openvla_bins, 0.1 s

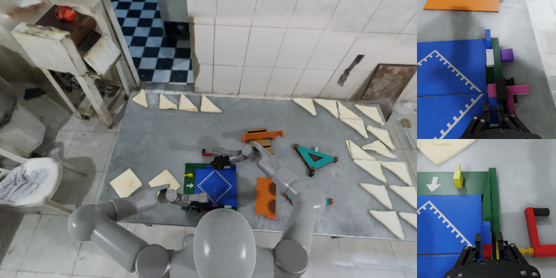R 28 148 1266, -74 32 60, 0 -88 47, 23. L -1 355 1174, 76 33 56, -2 87 -49, 12. Camera 1227, 0 -49 -87

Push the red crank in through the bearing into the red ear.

129 124 129 139 131 108 102 128 128 128 128 128 128 0
